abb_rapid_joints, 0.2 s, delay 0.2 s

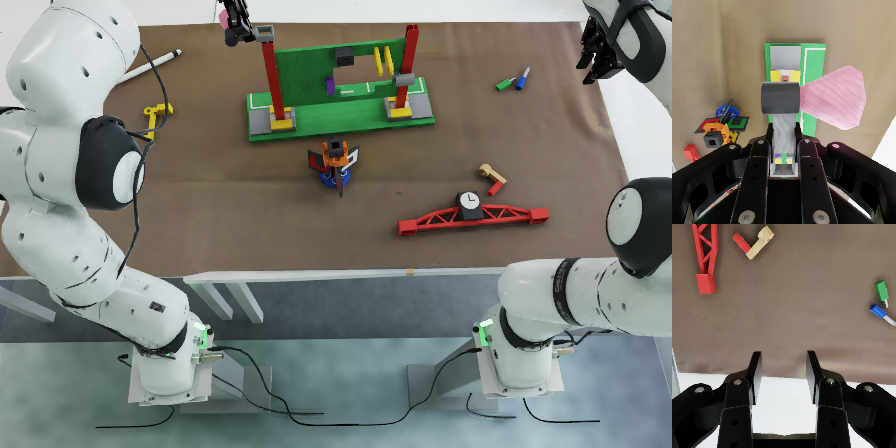R joints -2 -20 -9 -119 -3 99 -104, 444 -509 318, -1 0 -100, 100 7 0, 39. L joints -25 2 4 -94 -10 101 -112, 558 197 330, 1 -18 -98, 99 10 -1, 20. Camera -249 16 1089, 42 0 -91, -2 -100 -1
T_ROB_R: MoveAbsJ [-2.5,-19.8,-9.5,-118.5,-3.0,99.4,-103.9], vmax, fine, tool0;
T_ROB_R: g_MoveTo 39.1;
T_ROB_L: MoveAbsJ [-24.5,2.2,4.1,-94.3,-10.2,100.8,-111.7], vmax, fine, tool0;
T_ROB_L: g_MoveTo 20.4;

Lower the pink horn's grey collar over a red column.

T_ROB_R: g_MoveTo 39.6;
T_ROB_L: MoveAbsJ [-24.5,2.1,4.2,-95.6,-11.4,102.0,-111.7], vmax, fine, tool0;
T_ROB_L: g_MoveTo 0.1;
